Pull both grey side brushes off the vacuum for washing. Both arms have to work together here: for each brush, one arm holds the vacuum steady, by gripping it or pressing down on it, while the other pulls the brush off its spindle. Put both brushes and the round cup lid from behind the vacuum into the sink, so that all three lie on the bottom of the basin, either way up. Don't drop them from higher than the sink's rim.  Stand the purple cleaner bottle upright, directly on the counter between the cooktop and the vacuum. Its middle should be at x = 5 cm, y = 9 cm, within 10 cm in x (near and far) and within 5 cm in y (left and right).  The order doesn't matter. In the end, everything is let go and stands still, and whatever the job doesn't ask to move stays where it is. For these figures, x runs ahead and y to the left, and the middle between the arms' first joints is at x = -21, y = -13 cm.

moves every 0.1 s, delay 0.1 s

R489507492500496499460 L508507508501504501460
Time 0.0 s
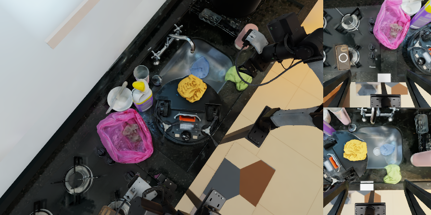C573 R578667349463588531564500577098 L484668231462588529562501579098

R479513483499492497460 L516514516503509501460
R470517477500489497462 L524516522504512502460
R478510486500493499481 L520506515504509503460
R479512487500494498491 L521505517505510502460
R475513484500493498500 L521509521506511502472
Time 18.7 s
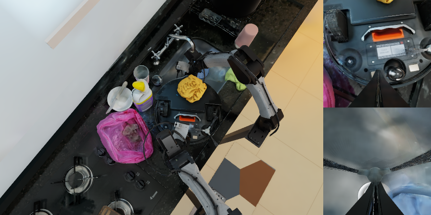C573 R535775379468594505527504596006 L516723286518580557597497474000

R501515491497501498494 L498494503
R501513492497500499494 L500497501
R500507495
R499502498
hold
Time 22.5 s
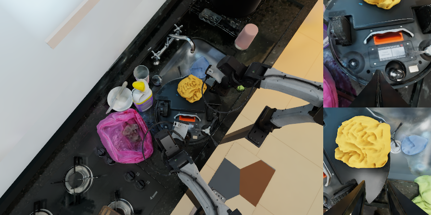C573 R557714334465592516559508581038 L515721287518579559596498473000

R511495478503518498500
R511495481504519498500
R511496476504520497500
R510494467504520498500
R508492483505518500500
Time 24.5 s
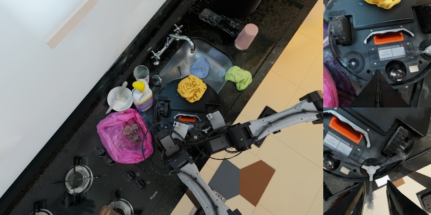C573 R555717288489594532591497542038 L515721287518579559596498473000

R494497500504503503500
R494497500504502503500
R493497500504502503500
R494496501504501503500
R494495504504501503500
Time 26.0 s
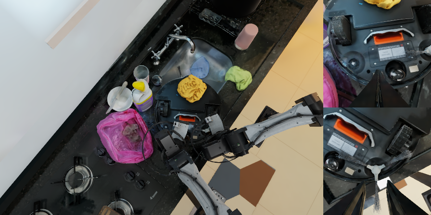C573 R552717286488592536592497539039 L515721287518579559596498473000

hold
R500507501 L500511502
R500516501 L500521504
R503516502 L502522502
R507519504501500496500 L507534493493500496500
R505520504501499497500 L507534490492499496500
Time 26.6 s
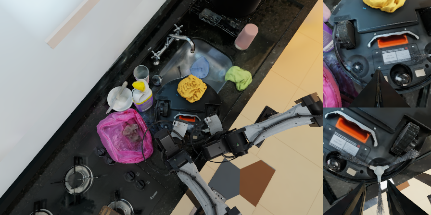C573 R551719286485592535592500539039 L513722289516577562596501473000

R505523504501499497500 L507534490492499497500
R507522505501499495500 L507531489492499497500
R507520505501499495500 L507528489492499497500
R507520504501499495500 L507525489492499497500
R507520504502499494500 L507526489492499497500
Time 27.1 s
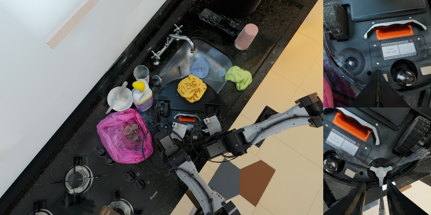C573 R550723285482592535592503540039 L514728287516580558597499474000

R507520505502500494500 L507528487491498497500
R507520505501500495500 L508531486490498497500
R507518505501500495500 L508532485490498497500
R508516505502500495500 L508532485490498497500
R507514505501500495500 L509532484490499497500
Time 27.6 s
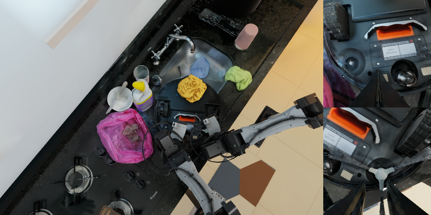C573 R550726285483592535592502540039 L514728288516579559597499475000

R507513505501500495500 L509532484489499497500
R507512505501500495500 L509532484489499497500
R507512505501500495500 L509531484489499497500
R506510504501500496500 L508531484489498497500
R503506502 L508531484489498497500
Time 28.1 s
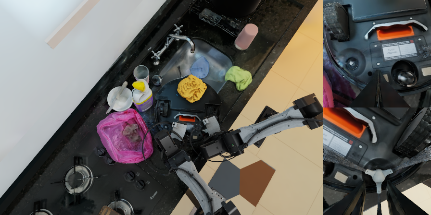C573 R552728287486592536592499540039 L513728288516579559597499475000

R501503500 L508531484490498497500
L508531483489498497500
L508531483489498497500
L508531483489499497500
L508531483489499497500
R500501503500500500461 L508536480488498497500
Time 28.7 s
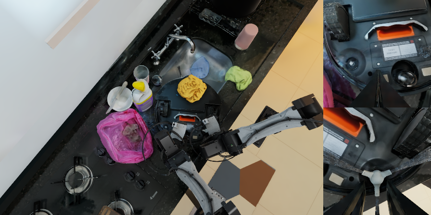C573 R552729287487592536592498540039 L513728288516579559597499475000

R499501507500500500461 L508540478486497497500
R497500505500500500481 L508545474484497497500
R497500505500500500481 L508549471482496497500
R497500505500500501481 L509549471482496497500
R497500505 L509549471482497497500
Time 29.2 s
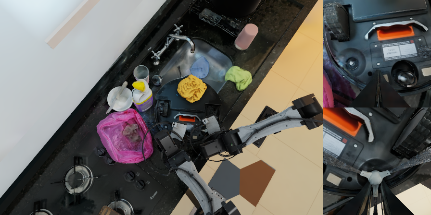C573 R552729287487593535591497541019 L513728288516579559597499475000

R493494507502501503490 L508549472482497497500
R489488508503501506490 L508549472482497497500
R487481509504502507490 L508548472483497497500
R484475510505502509490 L508548472483497497500
R484469510505502509490 L509549472482497497500
R483464510505502509490 L509549472482497497500
R482462510505502510490 L509549472482497497500
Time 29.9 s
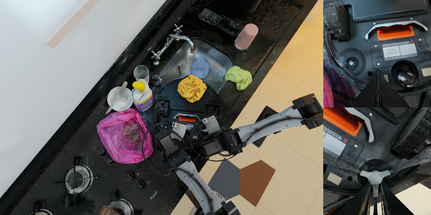C573 R552728287488593535591496541019 L513728288516579559597499475000

R483467510505501510490 L508549472482497497500
R484469509504501510490 L508549472482497497500
R483466509504501511490 L508548472483497497500
R482463509505501511490 L508548472483497497500
R486467506504501509490 L509549472482497497500
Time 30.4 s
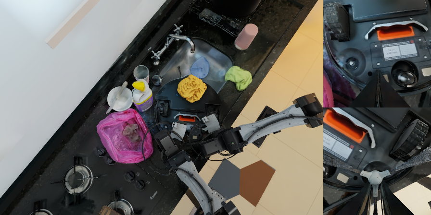C573 R550722289486592537591498540019 L513728288516579559597499475000

R491472503502500507490 L509549472482497497500
R493477502501500506490 L509549472482497497500
R493479501501500506490 L508549472482497497500
R493481501501500506490 L508549472482497497500
R493481501501500506490 L508548472482497497500
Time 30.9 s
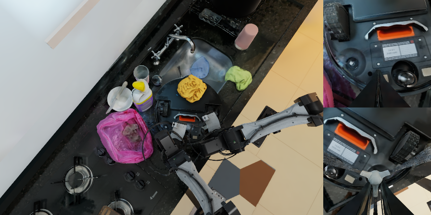C573 R549720289485591538591498540019 L513728288516579559597499475000

R493482501500500506490 L508548472483497497500
R493482501500500506490 L508548473483497497500
R494485501500500505490 L509549472482497497500
R497491501 L509549471482497497500
R499497501 L509548472482497497500
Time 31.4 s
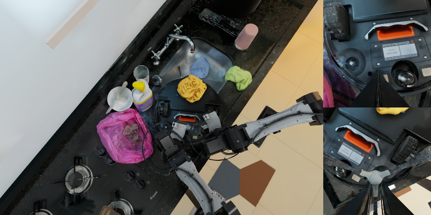C573 R548716289481590538591503540019 L513728288516579559597499475000

L508549472482497497500
L508548472483497497500
R504495513500495499490 L507542476485497497500
R508491527499489498490 L506536479487498498500
R512491532499486497490 L506533481488498498500
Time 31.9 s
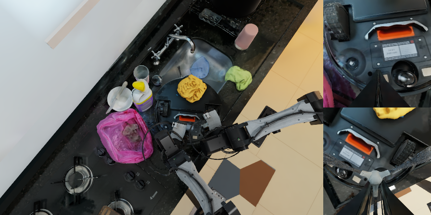C573 R548712294478590538591504542019 L513728288516579559597499475000

R515497531499481494490 L505526485490498498500
R515501530499478492490 L504520488492499498500
R515503527498478491490 L503517491494499499500
R514503527498477492490 L502510495496499500500
R513505527497475492490 L501504497498500500500
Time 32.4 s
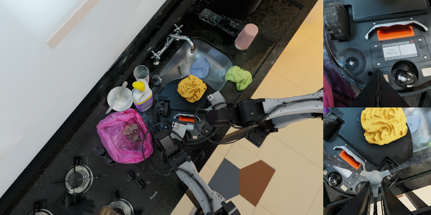C573 R553706310475590534582501557019 L513728288516579559597499475000

R512506523497477492490 L501501499499500500500
R512508523496475492490 L500494499
R511509525495474493490 L500487499
R510509522495476494490 L498483500
R508510521495475495490 L493480505503500501500
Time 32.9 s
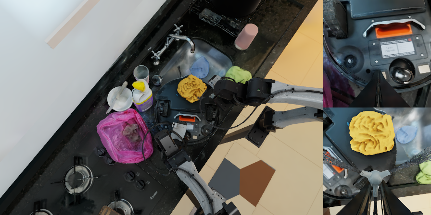C573 R559705326476593528569496572019 L514726286516581557597497476000

R506510523495475496490 L490480507505501501500
R505509528495475497490 L489481507505501500500
R502511529495475497490 L490483507506502499500
R500512530495475498490 L490486509507503498500
R500513531495475499490 L489489509507504497500
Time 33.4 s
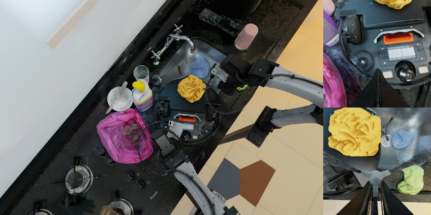C573 R565707339477595521554495584019 L509720288514578560597500477000

R496511518495480500490 L494494508505504497500
R495512518495480501490 L495497507504504496500
R496514523495481501490 L494498508505504496500
R500517532495481500490 L490496509506504496500
R497514520495484500490 L494498508504504497500
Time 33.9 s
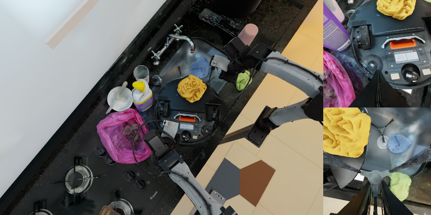C573 R569711355478597513536495593019 L503715291516573566597500477000

R495516518495482501490 L494498509505504497500
R495519521495481501490 L492497509505504496500
R497525529494480500490 L489496509506504496500
R495532527494482500490 L488495510506504496500
R491535524494483501490 L490495510507505496500
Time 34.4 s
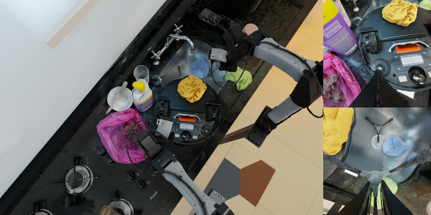C573 R570716366479597508520496598019 L499713293517570570597500476000

R489536522494485502490 L490495509507505495500
R485539521495488503490 L490496509506505495500
R483542518495491504490 L490496510506505495500
R482545514494494504490 L489495510507505496500
R486533507494496504490 L494499507505504496500
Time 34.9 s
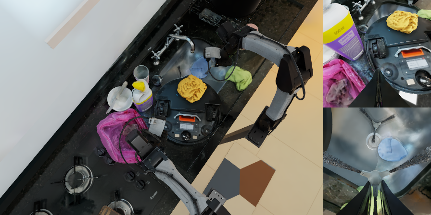C573 R568731377481598502505499600019 L492709296521563575596500473000

R485534504494497503490 L494499507505504496500
R482537505495497504490 L493498508505504496500
R479546506494497504490 L490497509506504496500
R484539498493497503490 L494499507505503496500
R485539494493496503490 L494499507505504495500
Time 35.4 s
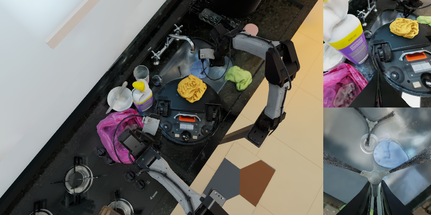C573 R566743382481598500503501600019 L488706298523559578596500472000

R485541492494496504490 L491498508506504495500
R484550490494496503490 L488497509506504496500
R489541486493497502490 L493500506505503496500
R492541475492496502490 L494499507505504496500
R493543468492496502490 L492498508506504496500
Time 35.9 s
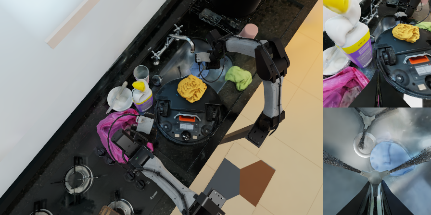C573 R563755385480598501502500600019 L483703301525553581596499471000

R496550460490495501490 L489498509506504496500
R498546460489496500490 L493501506505504496500
R499540462490496501490 L495501506504504496500
R499534465491497501490 L496502505504503496500
R499533464491497501490 L495502506504503496500
